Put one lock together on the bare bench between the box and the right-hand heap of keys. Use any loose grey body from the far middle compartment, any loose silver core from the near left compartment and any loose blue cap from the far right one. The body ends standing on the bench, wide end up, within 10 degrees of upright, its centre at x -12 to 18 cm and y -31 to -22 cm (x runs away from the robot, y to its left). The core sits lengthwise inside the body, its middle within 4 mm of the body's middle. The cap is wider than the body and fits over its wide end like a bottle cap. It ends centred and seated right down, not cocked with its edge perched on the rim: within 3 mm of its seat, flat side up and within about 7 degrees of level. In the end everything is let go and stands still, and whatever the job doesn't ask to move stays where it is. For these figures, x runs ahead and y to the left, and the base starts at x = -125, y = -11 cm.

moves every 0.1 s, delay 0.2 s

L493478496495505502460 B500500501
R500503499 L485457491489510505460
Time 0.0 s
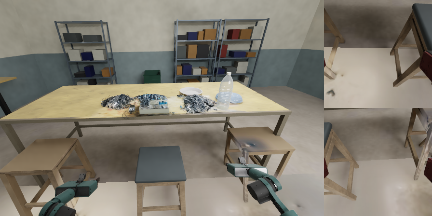C526 R607666393500558581600502499086e614643263 L404676377499557582600498503086e400646246 E500526

R500502499 L480446491488512507460
L481448491488512506468
L481447491488512506480
L481446491488512506492
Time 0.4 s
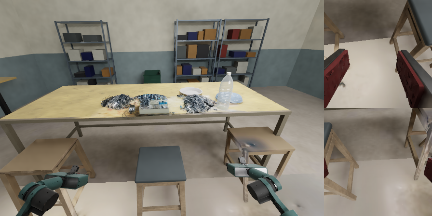C526 R607666393500558581600502499086e614643263 L399660373506570571599503488036e383640255 E500526

L488467496494507503500
L495489501
hold
hold
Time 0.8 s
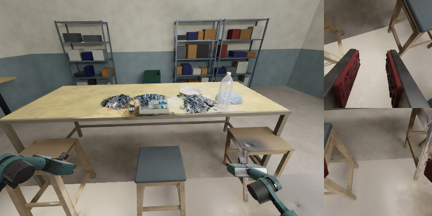C526 R607666393500558581600502499086e614643263 L393643370511578562596507474023e369629268 E500526

hold
L496499501500499501500e501499502
L488497505499499504500e502498506
L476494509499499507500e503495511
L464490513499498510500e504493515
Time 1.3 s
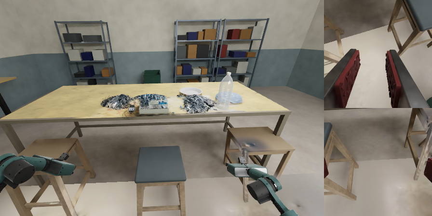C526 R607666393500558581600502499086e614643263 L393643370511579561596507474022e369629268 E500526

L455489514498498512500e505491519
L450486513496499512500e507488523
L447484509494499512500e508485526
L447482505492499511500e508482528
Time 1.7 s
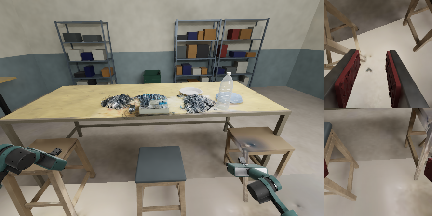C526 R607666393500558581600502499086e614643263 L375640375496582558594522475022e370625275 E500526

L450482500490500509500e509479529
L456483495488502507500e510477529
L464485491487503504500e510475529
L473486488486505501500e510473528
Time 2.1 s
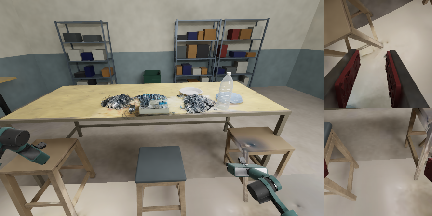C526 R607666393500558581600502499086e614643264 L353634375484587546589533469022e374618286 E500526

L482488485486508498500e510472526
L491488485487510496500e510472523
L500489485488511494500e510472521
L506489486489511493500e510473518
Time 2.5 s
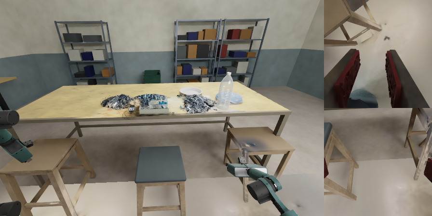C526 R607666393500558581600502499086e614643264 L343629369487595528585525454022e378607298 E500526

L510489487490512493500e508475516
L511490489492511493500e507478513
L511491491494509493500e506482510
L509493493496508495500e505487507
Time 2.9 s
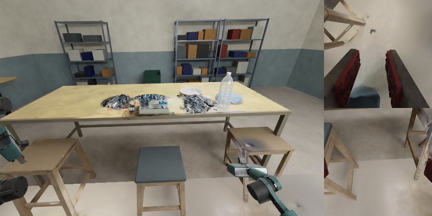C526 R607666393500558581600502499086e614643264 L345625363500599513577508436022e381597305 E500526

L506496496498505497500e503493504
L503499499e501497501
hold
hold
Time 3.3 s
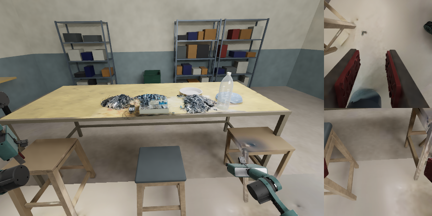C526 R607666393500558581600502499086e614643264 L349623360507599508570500429022e383592308 E500526

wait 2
B505501496
B510503492
B514504488
B517505487
B518505485
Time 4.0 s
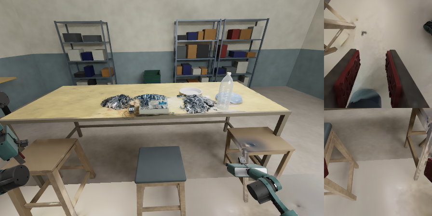C526 R607666393500558581600502498086e614643264 L349623361507599508570500429022e383591309 E500526

B518506485
B518506485
B518506484
B518506485
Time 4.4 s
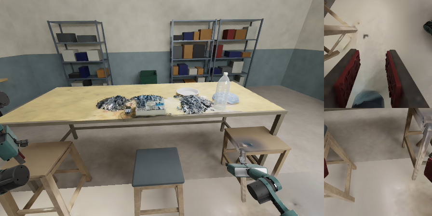C527 R604664394502558581600502497086e608641264 L345621366508599508569500428022e377589313 E500526

B518505485
B518505485
B518505485
B518506484
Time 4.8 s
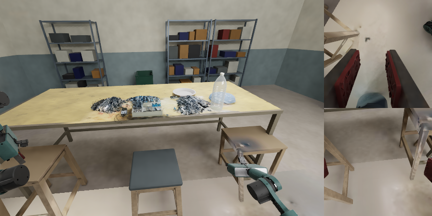C527 R599666395501558581600502497086e603642265 L340622367508599508569500428022e373591313 E500526

B518506484
B518506485
B518506485
B517506485
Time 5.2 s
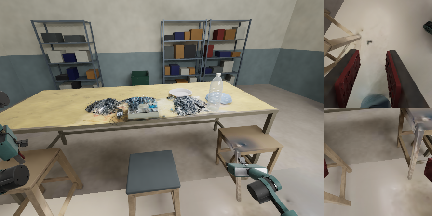C527 R605660395502558581600502496086e609637265 L346617368508599508569500427022e378585314 E500526

B517506485
B517506484
B518505484
B518505485
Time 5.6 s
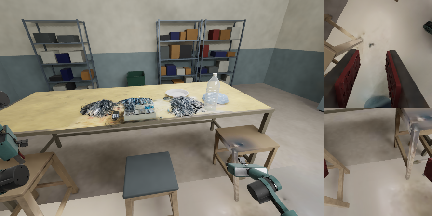C528 R601669392502558581600502497086e605646263 L342626365508599508569500428022e375594311 E500526

B518505485
B518506485
B518506485
B518506484
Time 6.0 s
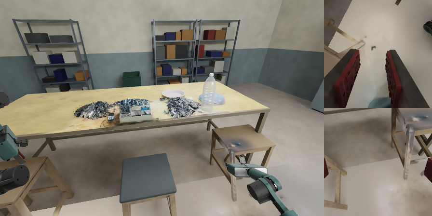C527 R606667391501558581600502497086e611644261 L347624362508599508569500428022e380593309 E500526

B518506484
B518506485
B518506485
B518506485
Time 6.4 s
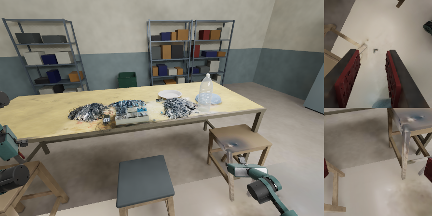C526 R602663395501558581600502497086e607640266 L343620365508599508570500428022e376589312 E500526

B518506485
B517505484
B517505484
B517505485
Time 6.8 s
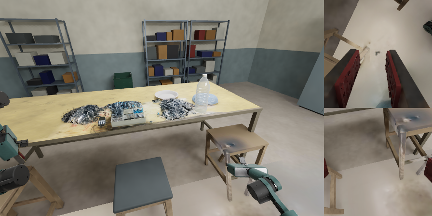C527 R604667394501558581600502497086e609643264 L345624365508599508569500428022e378592312 E500526

B518506485
B518506485
B518506485
B518506484
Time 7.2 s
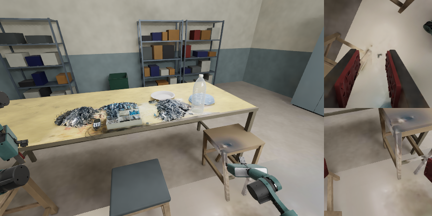C526 R599662393502558581600502497086e604638263 L340618365508599508569500428022e373587311 E500526

B518506484
B518506485
B518506485
B517506485
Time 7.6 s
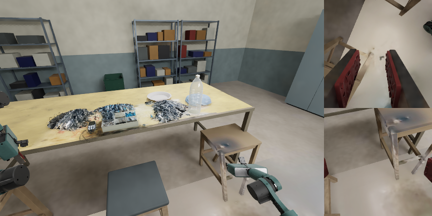C527 R602663394501558581600502497086e607639264 L343620364508599508569500428022e376588311 E500526

B517506485
B517506485
B518506485
B518506484
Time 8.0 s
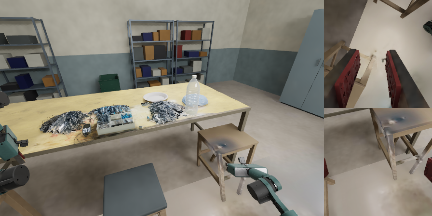C526 R602664390502558581600502496086e605640261 L343620364508599508569500427022e375589310 E500526

B518505484
B518505485
B518505485
B518505485
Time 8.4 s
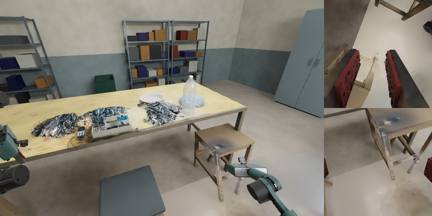C527 R603663393501558581600502497086e608640263 L344620363508599508570500428022e377588310 E500526

B518505485
B518505485
B518504484
B518504485
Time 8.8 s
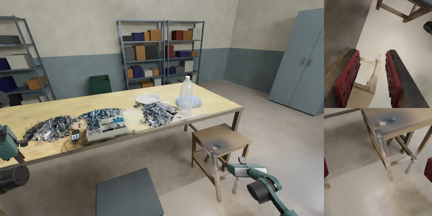C527 R605664393502558581600502496086e609640264 L346621366508599508569500427022e378589312 E500526

B518504485
B518504485
B518505484
B518505484
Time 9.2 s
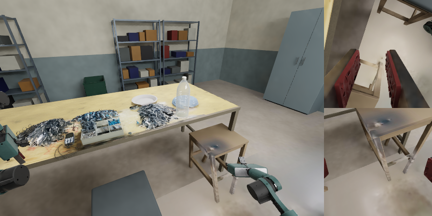C526 R602663393501558581600502497086e607639263 L343619365508599508569500428022e376588311 E500526

B518505484
B518504485
B518504485
B518504485
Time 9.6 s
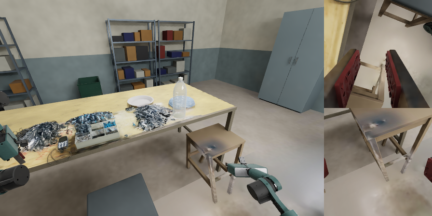C527 R603664393501558581600502498086e609640263 L344620362508599508570500428022e378589308 E500526

B518505485
B518505485
B518505485
B518504485
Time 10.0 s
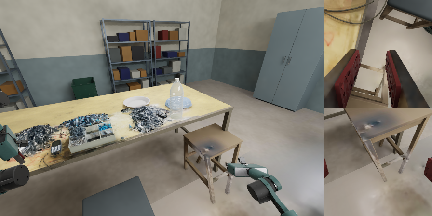C527 R603664395500558581600502498086e609640265 L345620363508599508570500429022e378589310 E500526

B518504485
B518504485
B519505484
B519505484
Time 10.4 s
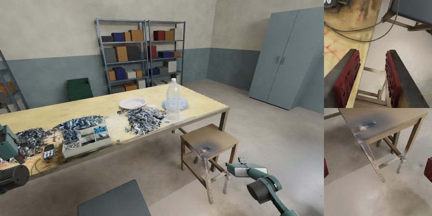C526 R600666397501558581600502498086e606642267 L342622366508599508570500428022e375591313 E500526

B519505485
B518505485
B518504485
B518504485
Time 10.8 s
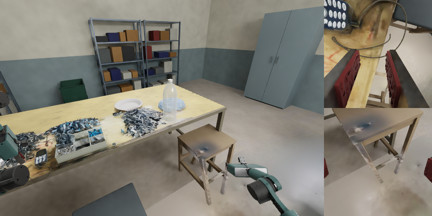C527 R602665394502558581600502496086e606642264 L343622367508599508569500427022e376590313 E500526

B518504485
B518505484
B518505484
B518505485
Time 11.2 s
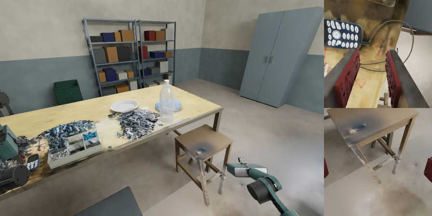C527 R604664390501558581600502497086e609640260 L345621361508599508569500428022e378589308 E500526

B518505485
B518505485
B518505485
B518504484
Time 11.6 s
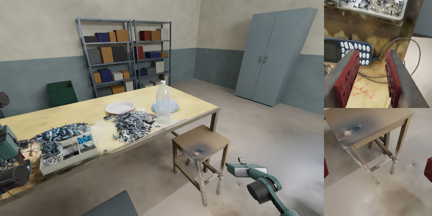C526 R606665393502558581600502496086e610641264 L347621367508599508569500427022e380590313 E500526

B519504484
B519504485
B519505485
B518505485
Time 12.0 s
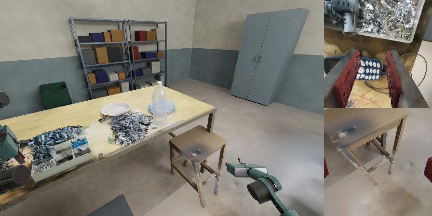C527 R599667395500558581600502498086e605644265 L341624363508599508570500429022e374593310 E500526

B518505485
B518505484
B518505484
B518505484
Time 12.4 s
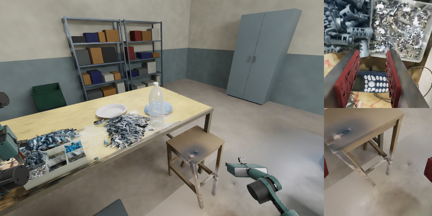C526 R603663394501558581600502497086e608640264 L344620364508599508569500428022e377588311 E500526

B518505485
B518504485
B518504485
B518504485
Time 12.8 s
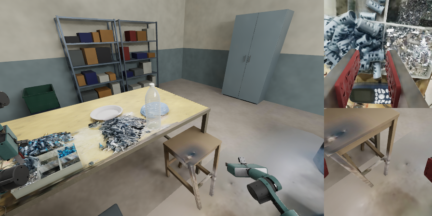C526 R602663396501558581600502498086e608639266 L343619365508599508570500428022e377588312 E500526

B518505485
B518505485
B518505485
B519505485
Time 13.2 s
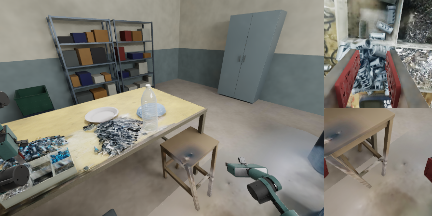C527 R600664393501558581600502498086e606640263 L341620363508599508570500428022e375589309 E500526

B514503489
B509502493
hold
hold
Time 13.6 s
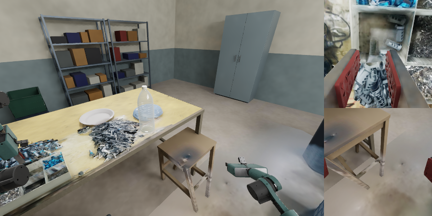C527 R606666395501558581600502497086e610643265 L347623366508599508569500428022e380591312 E500526

hold
hold
E735548
E735548
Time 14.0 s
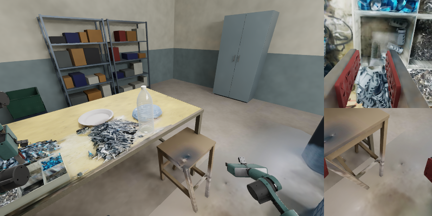C527 R606666395501558581600502497086e610643265 L347623366508599508569500428022e380591312 E505527

E693520
E623502
E551501
E510500
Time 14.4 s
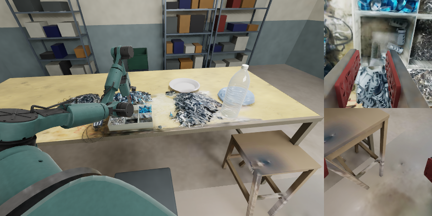C537 R675663298549558564578502438086e601640191 L450620430511599502513500401022e445588367 E538536

hold
hold
L499512501500501497500e496508498
L495535501499503491500e489524494
L493540500499503490500e487527493
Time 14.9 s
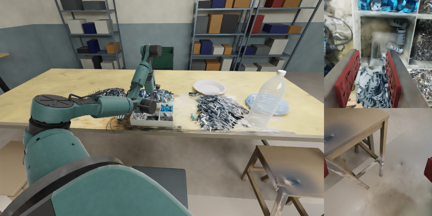C537 R684659268559558555567502426086e594636175 L483616435511599500496500400022e468584374 E547536

L495521500499501495500e493515496
L499504500
hold
hold
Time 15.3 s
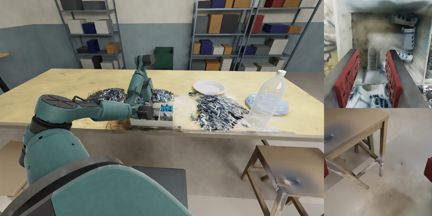C537 R684659268559558555567502426086e594636175 L482628434521598498493499400022e464592371 E547536

hold
L500510501e499505498
L500530502e497514494
L500534501e496516492
L500518499e497509496
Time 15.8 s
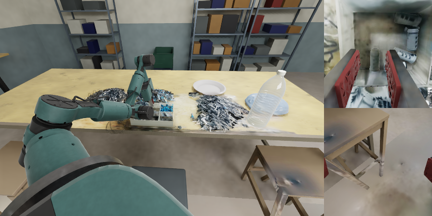C537 R684659268559558555567502426086e594636175 L482630435521598499493500400022e464593371 E547536

L500504500
hold
hold
hold
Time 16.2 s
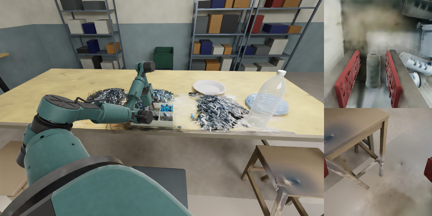C537 R684659268559558555567502426086e594636175 L482637435521598498493499400022e463597369 E547536

L500501500
hold
L500502500
L500504500
L500504499
L500504499
L500504500
L500504500
L500501500
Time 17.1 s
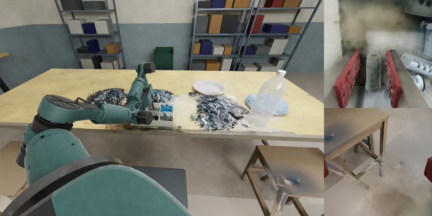C537 R684659268559558555567502426086e594636175 L482639435521598498493500400022e463598369 E547536

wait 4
L500499500
L500497499
L500498499500500500488
L500499500500500500488
L500499500500500500494
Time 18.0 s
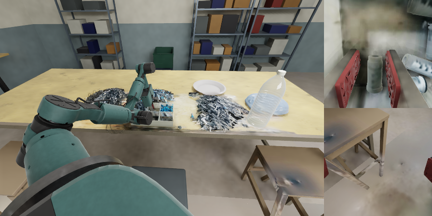C537 R684659268559558555567502426086e594636175 L482639435521598498493500400018e463598369 E547536

hold
hold
hold
L503500500500500500506
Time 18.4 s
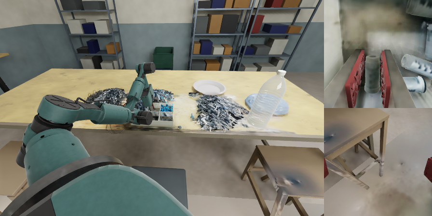C537 R684659268559558555567502426086e594636175 L482639435521598498493500400013e463598369 E547536

L505500500
L505500500
L505500499
L505500499
L505500500
L503500500
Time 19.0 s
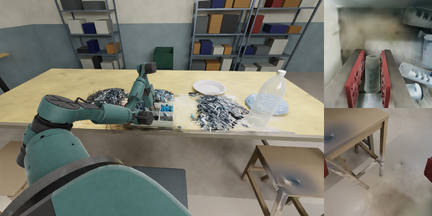C537 R684659268559558555567502426086e594636175 L484639435522598498493500400013e464597369 E547536

L501500500500500500514
L501500500500500500507
hold
hold
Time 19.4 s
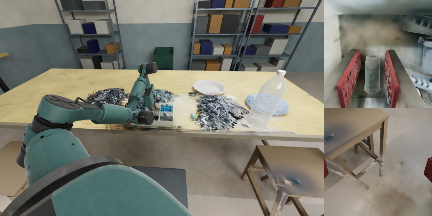C537 R684659268559558555567502426086e594636175 L485639435522598498492499400022e464597369 E547536

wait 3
L498499500
L496500500
L496500500
L496500500
L495500501
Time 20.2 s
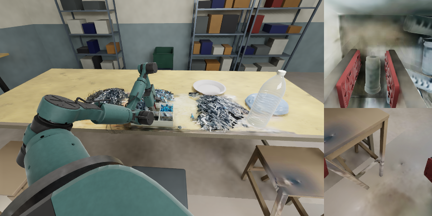C537 R684659268559558555567502426086e594636175 L485639435522598498493500400021e464597369 E547536

L495500500
L496500500
L498500500
hold
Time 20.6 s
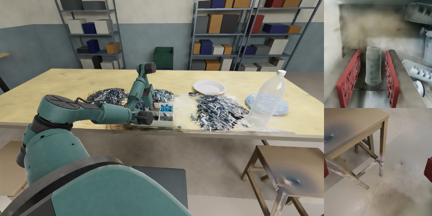C537 R684659268559558555567502426086e594636175 L483639435521598498493500400021e464598369 E547536

hold
hold
L500500500500500500489
L500500500500500500489
L500500500500500500495
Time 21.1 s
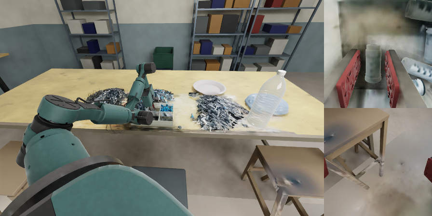C537 R684659268559558555567502426086e594636175 L483639435521598498493500400018e463598369 E547536

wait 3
L500476500500500500505
L500451500
L505445499505504504500
L508450496509507508500
